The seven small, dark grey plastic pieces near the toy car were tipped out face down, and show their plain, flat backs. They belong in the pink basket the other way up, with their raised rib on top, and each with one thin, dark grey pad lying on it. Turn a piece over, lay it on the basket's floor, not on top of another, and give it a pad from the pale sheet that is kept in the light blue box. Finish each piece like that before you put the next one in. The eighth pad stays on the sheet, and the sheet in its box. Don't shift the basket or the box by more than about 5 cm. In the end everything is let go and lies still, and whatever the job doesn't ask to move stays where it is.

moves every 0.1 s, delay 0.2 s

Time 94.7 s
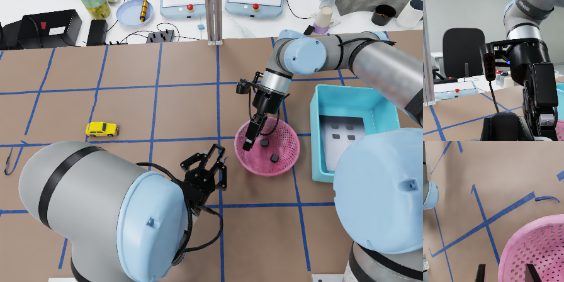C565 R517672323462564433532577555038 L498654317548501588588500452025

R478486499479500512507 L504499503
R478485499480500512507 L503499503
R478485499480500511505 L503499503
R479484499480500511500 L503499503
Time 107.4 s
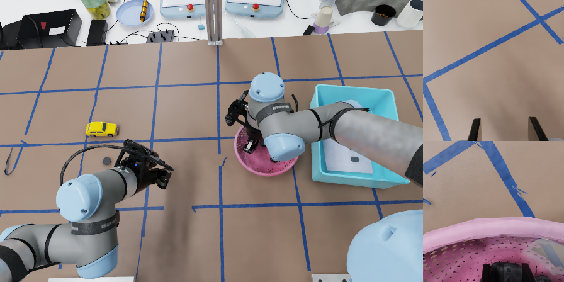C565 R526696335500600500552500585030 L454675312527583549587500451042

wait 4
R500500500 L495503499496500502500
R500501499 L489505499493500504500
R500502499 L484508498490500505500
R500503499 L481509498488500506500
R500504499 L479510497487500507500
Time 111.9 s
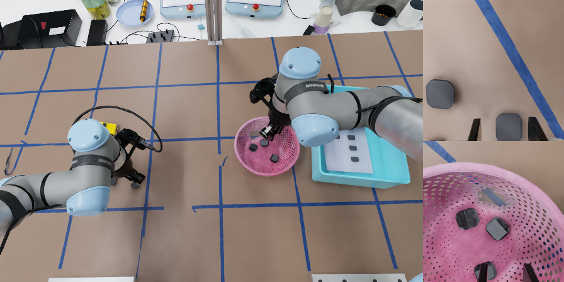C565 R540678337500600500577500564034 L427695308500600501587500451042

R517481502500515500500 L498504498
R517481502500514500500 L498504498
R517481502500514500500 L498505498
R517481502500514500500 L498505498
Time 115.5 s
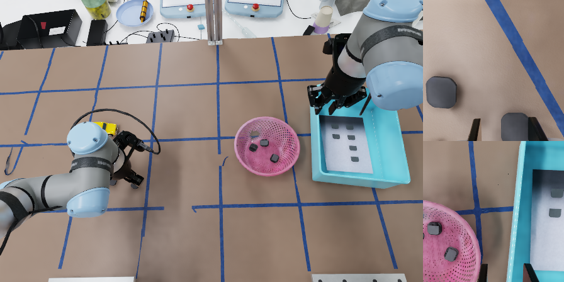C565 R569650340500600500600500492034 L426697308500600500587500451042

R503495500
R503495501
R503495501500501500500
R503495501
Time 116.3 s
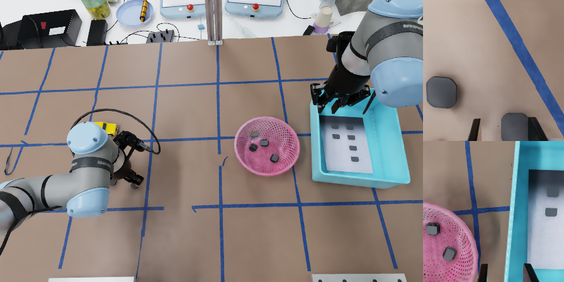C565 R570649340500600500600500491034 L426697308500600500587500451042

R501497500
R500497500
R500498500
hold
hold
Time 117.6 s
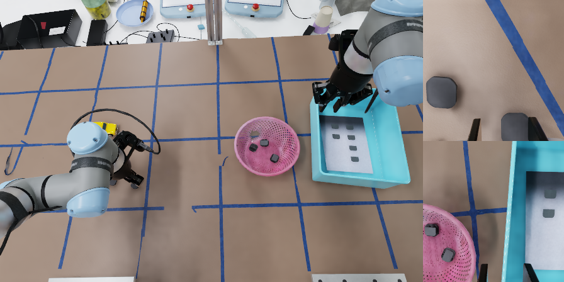C565 R572649341500600500600500491034 L426697308500600500587500451042

R548587512
R551594505
R551593498
R548590493
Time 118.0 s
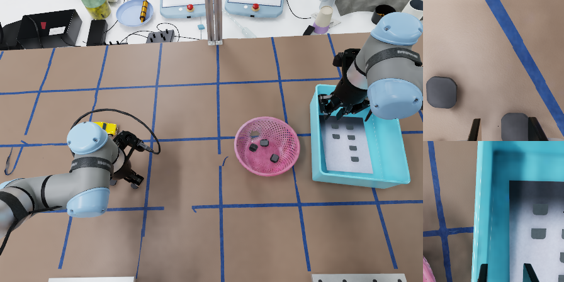C565 R583670345500600500600500491034 L426697308500600500587500451042

R540575491
R527552492
R516532494
R509517496
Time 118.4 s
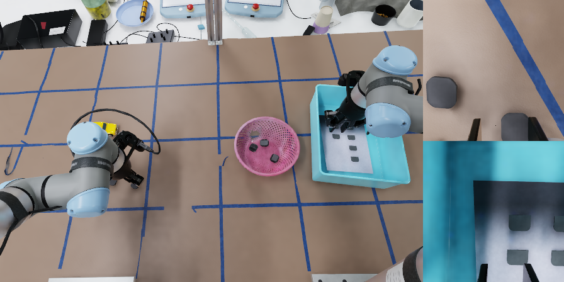C565 R595690345500600500600500491034 L426697308500600500587500451042

R504509497
R502504498
hold
hold
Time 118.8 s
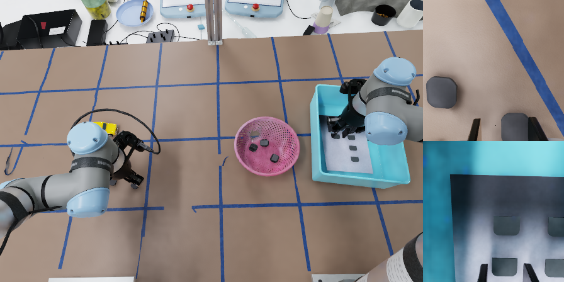C565 R598696343500600500600500491034 L426697308500600500587500451042

R498498501
R498497501
R498498501
R499497501
R499498501
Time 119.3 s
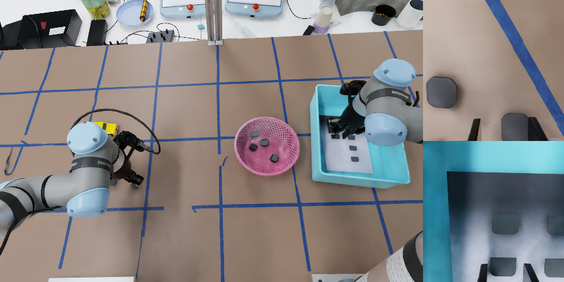C565 R598697343500600499600500491034 L426697308500600500587500451042

R500498501
hold
hold
hold
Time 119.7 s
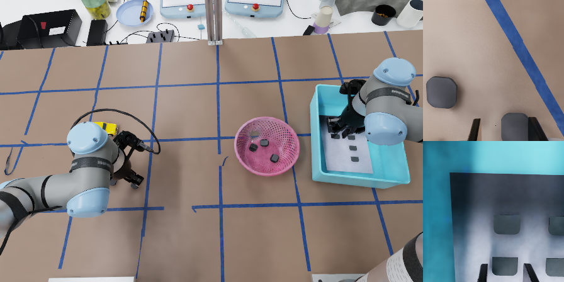C565 R598696343500600500600500491034 L426697308500600500587500451042

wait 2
L498491498
L493470494
L487443486
L483421476
L483412469
L486423468
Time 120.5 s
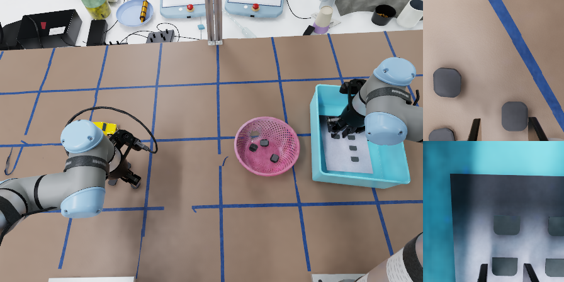C565 R598696343500600500600500491034 L424691306500600500587500451042

L490445475
L494466483
L497482491
L498491496
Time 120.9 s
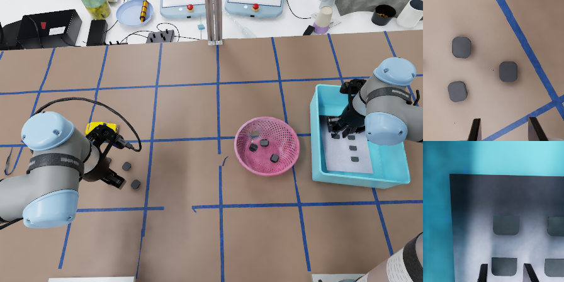C565 R598696343500600500600500491034 L421673300501600500587500451042

L499495499
L499498500
L500499500
hold
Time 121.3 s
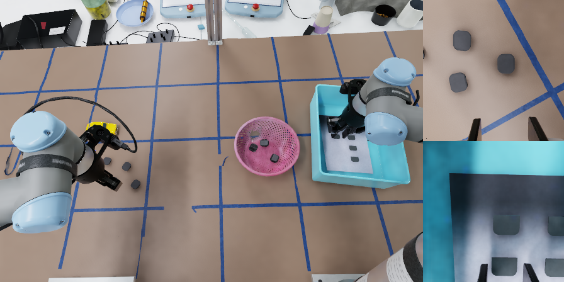C565 R598696343500600500600500491034 L420670298501600500587500451042

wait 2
L501506503
L505522509
L509543516
L515564520
L519578519499499500500
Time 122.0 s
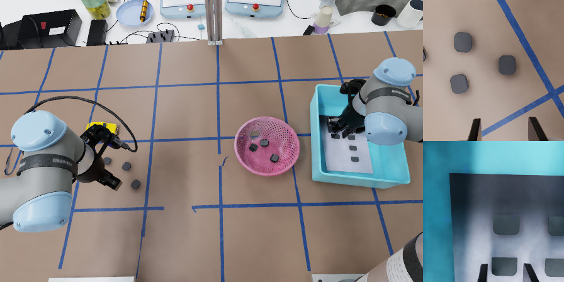C565 R598696343500600500600500491034 L420671299500600501587500450042

L521580515
L518568510
L513548505
L508530501
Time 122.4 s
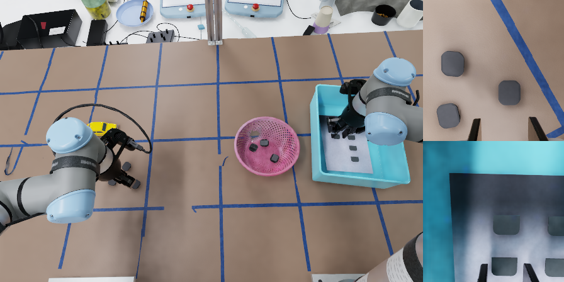C565 R598696343500600500600500491034 L424687304500600500587500451042

L505516499
L502508499
L501504499
L501503499
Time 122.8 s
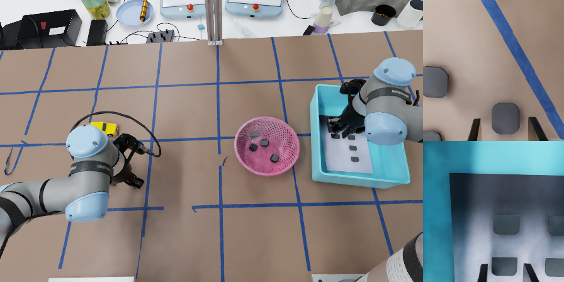C565 R598696343500600500600500491034 L427696305500600500587500451042

L501502499
hold
hold
hold
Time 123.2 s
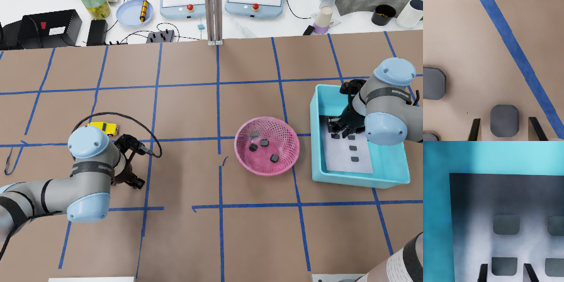C565 R598696343500600500600500491034 L427697305500600500587500451042

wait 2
R500501500
R500502500 L500500501
R500503500 L500501501500501500500
R500503500 L500502501
R499504500 L501503502
R499504500 L501503502500502500500
R499504500 L501503502
R499504500 L500503502
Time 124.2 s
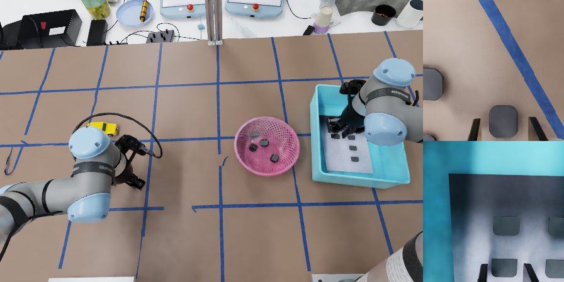C565 R598697343500600500600500491034 L427698305500600500587499451042

R499504499 L500503502
R499504499 L500503501
R500505499 L500504501
R500505500 L500504501
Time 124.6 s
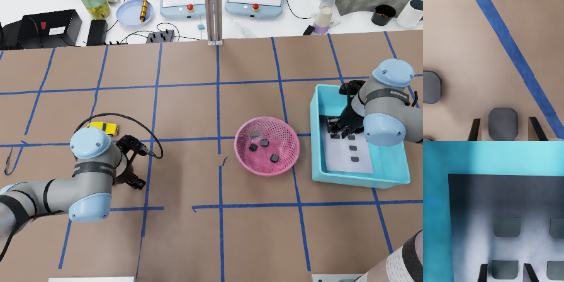C565 R598697343500600500600500491034 L427698305500600500586499450042

R500505500 L500504500
R500505501 L500504500
R500504501 L500504500
R500503502 L500504500
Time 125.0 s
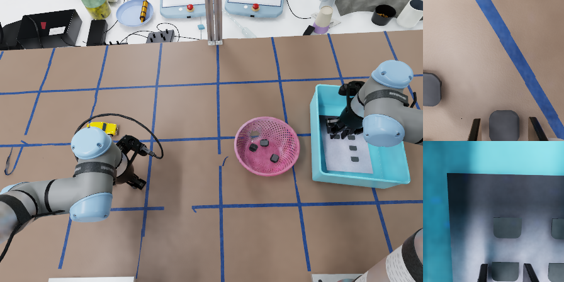C565 R598698343500600500600500491034 L427699305500600500586499450042

R500502502500500500483 L500503500500500500460
R500502501500500500483 L500502500500500500460
R500501501500500500483 L500502500500500500460
hold
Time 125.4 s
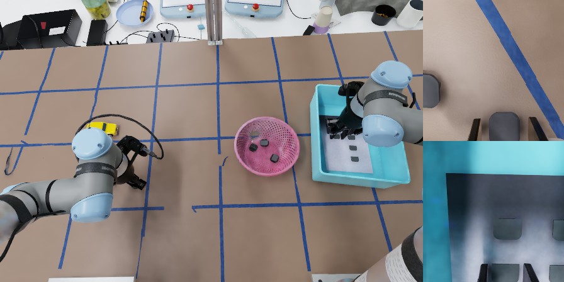C565 R598699344500600500600500491034 L427700305500600500586499450042

R499500499500500500492 L500501500500500500471
R499500499500500500495 L500501500500500500475
R499500499500500500495 L500501499500500500475
R499500499500500500495 L500501499500500500475
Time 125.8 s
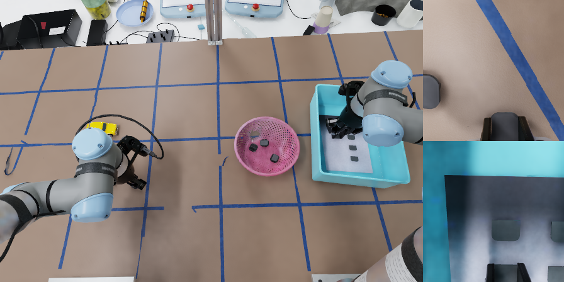C565 R598699344500600500600500491023 L427700305500600500586500450025

hold
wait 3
R500494499 L500495499
R500488499 L500489499
R499482500 L502483500
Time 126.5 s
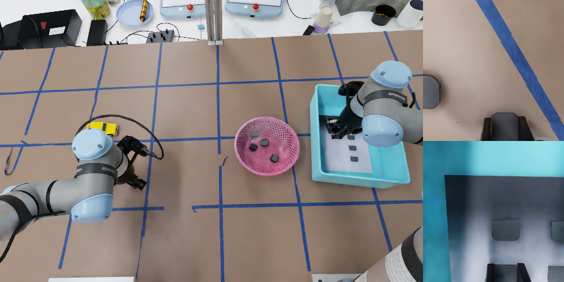C565 R598699344500600500600500491023 L427700305500600500586500450025

R498478500 L504479502
R496476501 L507477503
R495476501500498500490 L509477503
R492477501500495500490 L510477503
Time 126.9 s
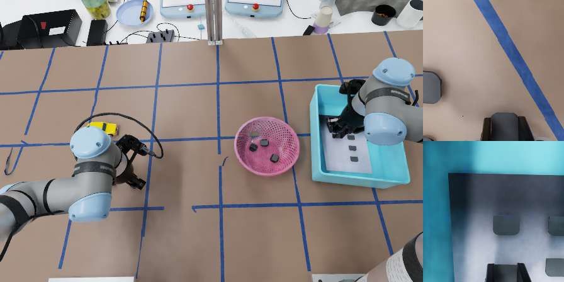C565 R597696343500600500600500491023 L428697305500600500586499450025

R491477500500492500490 L511477504502500500490
R489478500500488500490 L512478504504500499490
R488478499500485500490 L513478504505500498490
R487479499500482500490 L514478504507500496490
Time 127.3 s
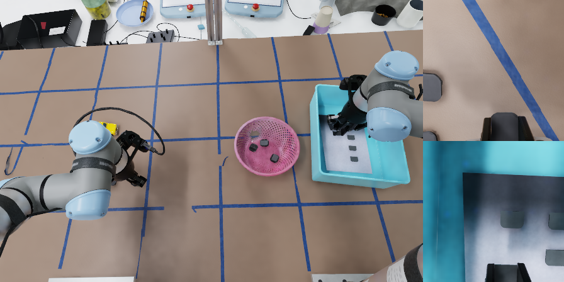C565 R595690343500600500600500494023 L430692305500600500586500450025

R486479499500481500490 L514479504508500496490
R486479500501480500490 L515479504509500494490
R486479500501480500490 L515480504511500494490
R486479500501479500490 L515480505512500493490
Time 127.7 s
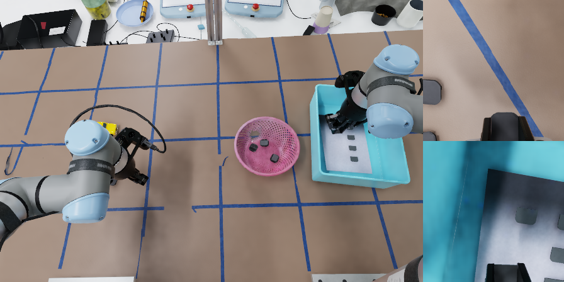C565 R592685343500600499600500508023 L433687306503600505586500450025

R486479499500479500490 L515480505513500493490
R486479499500479500490 L515479505513499493490
R486479499500479500490 L515479505514500492490
R486479499500479500490 L515479504514500492490
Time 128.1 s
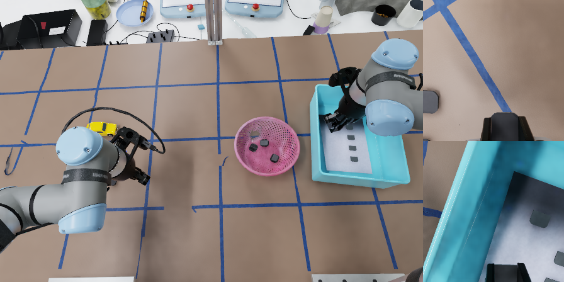C565 R588681342500600500597500525023 L437682307508599515586500450025

R486479499500479500490 L515479504514500492490
R486479500500479500490 L514479504514500492490
R486479500500479500490 L514479504514500492490
R486479500501479500490 L514479504514500492490
